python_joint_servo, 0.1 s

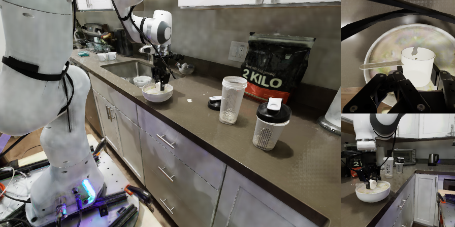R joints 130 -16 -107 -126 -15 128 -142, 488 198 71, -7 3 -100, -8 -100 -2, 45. Camera -23 -491 408, 56 66 -50, 76 -65 0
arm.servo_j([2.271, -0.277, -1.872, -2.205, -0.264, 2.227, -2.483])
arm.gripper.move(0.045)

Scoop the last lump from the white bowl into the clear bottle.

arm.servo_j([2.273, -0.284, -1.871, -2.206, -0.269, 2.233, -2.471])
arm.gripper.move(0.005)
